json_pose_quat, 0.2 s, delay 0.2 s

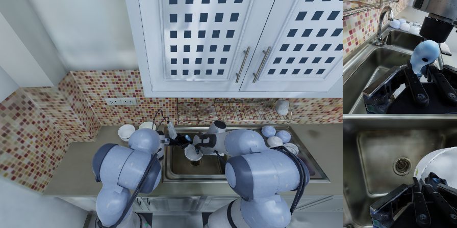R 438 -203 101, 5 14 -99, 1 99 14, 6. L 466 -104 199, 15 -93 -34, -96 -22 19, 25. Camera -103 11 1077, 69 1 -72, 0 -100 -2
{"right": {"position": [0.438, -0.203, 0.101], "rotation": [0.026, 0.008, 0.997, 0.071], "gripper": 0.006}, "left": {"position": [0.466, -0.104, 0.199], "rotation": [0.414, 0.674, -0.467, 0.395], "gripper": 0.025}}

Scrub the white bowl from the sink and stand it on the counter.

{"right": {"position": [0.435, -0.203, 0.100], "rotation": [0.026, 0.004, 0.997, 0.071], "gripper": 0.000}, "left": {"position": [0.421, -0.117, 0.188], "rotation": [0.403, 0.688, -0.469, 0.380], "gripper": 0.000}}
